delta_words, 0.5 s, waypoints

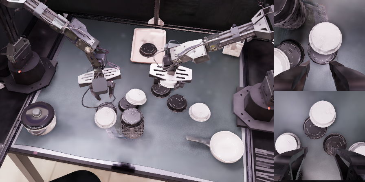R 114 894 700, -4 97 22, 99 7 -13, 54. L -120 900 658, 11 97 -20, -97 7 -21, 32. Camera 982, 0 80 60, 100 0 0

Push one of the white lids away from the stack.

R left 11 down 37 away 50 tipnear 13 cw 28 tipleft 1 L right 10 down 24 away 1 tipaway 13 cw 21 tipright 2
